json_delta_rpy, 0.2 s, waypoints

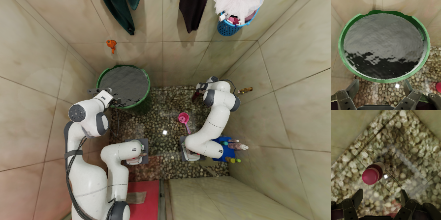R 594 -519 310, 6 -4 -100, -71 -70 -1, 77. L 351 340 812, 48 1 -88, 3 -100 0, 87. Camera 69 -5 1544, 25 -3 -97, -6 -100 2

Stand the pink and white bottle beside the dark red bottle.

{"right": {"position": {"x": -104.9, "y": -25.2, "z": 37.0}, "rotation": {"roll": -1.0, "pitch": -0.5, "yaw": 0.0}, "grip": 0.88}}
